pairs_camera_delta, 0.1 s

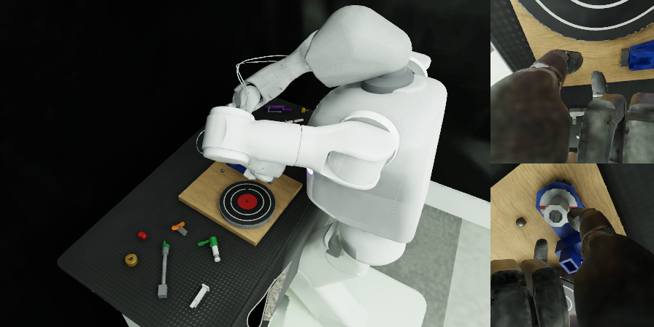R -41 -49 1448, -26 61 75, 36 -66 66, 39, tips -45 -73 198, -41 -118 197, -21 -77 97, -3 -80 91, 17 -87 79. L 84 52 1322, -12 68 72, -4 -73 68, 19, tips -42 87 193, -41 112 193, -20 80 101, 0 82 92, 19 85 84. Camera 1086, 1 -70 -71

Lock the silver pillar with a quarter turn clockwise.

R: position x=-2 y=+5 z=+7 rotation rx=-0.1 ry=+0.0 rz=+0.1 grip=+2 thumb thumb_x=+0 thumb_y=+0 thumb_z=+0 index index_x=+0 index_y=+0 index_z=+0 | L: position x=+0 y=+0 z=+0 rotation rx=+0.0 ry=+0.0 rz=+0.1 grip=-1 thumb thumb_x=+0 thumb_y=-1 thumb_z=+0 index index_x=+0 index_y=+0 index_z=+0
